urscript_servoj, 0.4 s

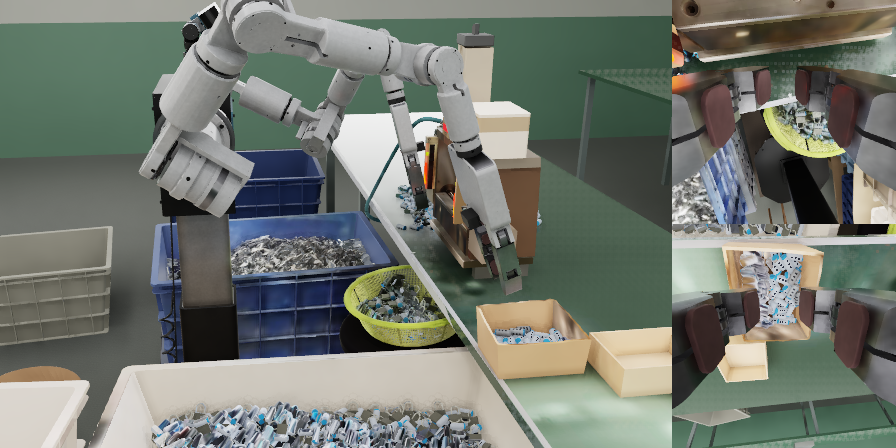R joints 57 65 -63 -83 -39 -56 21, 594 -517 174, 34 8 -94, 0 100 8, 52. L joints -154 -103 136 -89 -41 119 -60, 581 83 130, 23 -18 -96, -19 -97 14, 38. Camera 84 -1769 769, 13 93 -34, 99 -14 0
servoj([0.9880, 1.1281, -1.1018, -1.4494, -0.6864, -0.9818, 0.3697]) # right
rq_move(124) # right
servoj([-2.6903, -1.7896, 2.3661, -1.5450, -0.7188, 2.0735, -1.0444]) # left
rq_move(161) # left

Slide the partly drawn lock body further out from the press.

rq_move(127) # right
rq_move(157) # left
